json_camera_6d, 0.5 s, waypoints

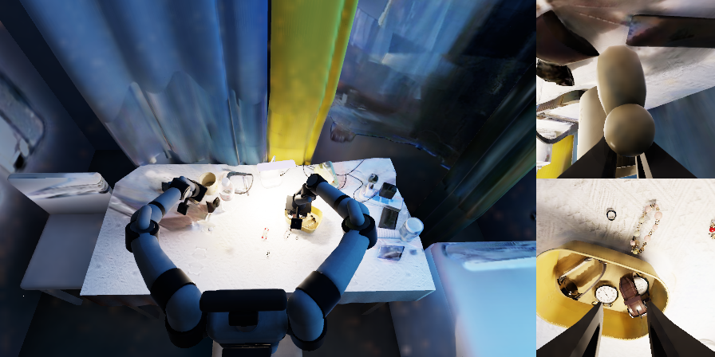R 120 151 1278, -1 56 83, -99 -14 8, 34. L -303 52 1349, 9 5 100, -88 -46 10, 13. Camera 1267, 1 -55 -83
{"right": {"position": [0.120, 0.151, 1.278], "rotation": [-0.162, 0.815, -0.556, -0.987, -0.141, 0.081], "gripper": 0.034}, "left": {"position": [-0.303, 0.052, 1.349], "rotation": [-0.459, 0.889, -0.002, -0.885, -0.456, 0.098], "gripper": 0.013}}

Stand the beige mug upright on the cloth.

{"right": {"position": [0.120, 0.151, 1.278], "rotation": [-0.162, 0.815, -0.556, -0.987, -0.141, 0.081], "gripper": 0.035}, "left": {"position": [-0.303, 0.157, 1.277], "rotation": [-0.357, 0.933, -0.035, -0.934, -0.356, 0.026], "gripper": 0.000}}
